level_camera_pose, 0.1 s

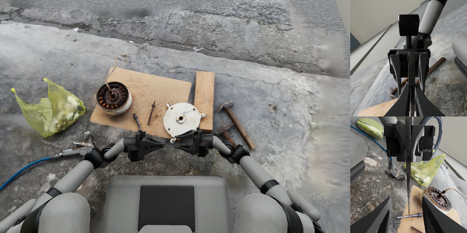R 15 716 171, -100 3 -1, -2 -51 86, 37. L -42 678 150, 100 2 0, -1 51 -86, 6. Camera 951, 1 93 36, 100 -1 0
R504679293400503499498449586037 L490670288600502500499551414006

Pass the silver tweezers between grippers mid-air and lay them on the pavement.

R503679292400501500499450587038 L490669287600500500500550414000
